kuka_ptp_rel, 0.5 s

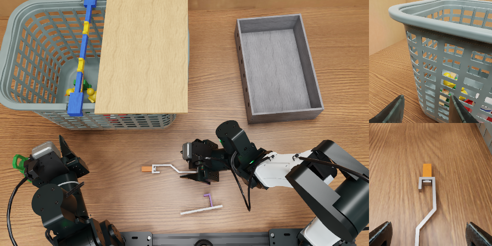R joints 40 102 30 31 -40 -30, 206 62 51, 2 86 -50, 100 -3 0, 64. L joints 26 11 13 -12 1 0, 221 352 225, 89 41 -17, 42 -91 2, 38. Camera 21 35 895, 34 3 -94, -2 -100 -4

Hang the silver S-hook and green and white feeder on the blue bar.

R: PTP_REL {A1 5.81, A2 10.58, A3 5.16, A4 7.89, A5 3.50, A6 4.22}
R: GRIP(64.9)
L: GRIP(38.3)
